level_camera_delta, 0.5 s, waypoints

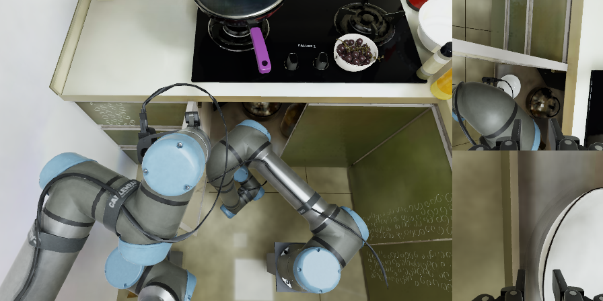R 61 1374 515, 2 82 57, 2 -57 82, 29. L -77 572 265, -4 85 53, -6 -53 85, 29. Camera 1409, -1 93 38, 100 1 0

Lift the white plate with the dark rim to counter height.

R498505506499500501499 L500500500500500500501
